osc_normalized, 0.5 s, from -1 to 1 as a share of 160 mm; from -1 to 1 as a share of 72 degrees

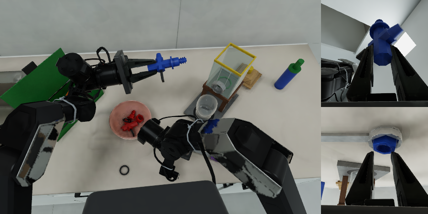R 321 -88 38, 40 -23 -89, 47 88 -2, 18. L 436 -10 305, 2 -98 17, 52 16 84, 20. Camera 98 -2 722, 47 -4 -88, -9 -100 0

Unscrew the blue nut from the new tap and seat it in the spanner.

[-0.002, -0.007, -0.033, -0.001, 0.002, 0.004, 0.68, 0.000, 0.000, 0.000, 0.000, 0.000, 0.000, 1.00]
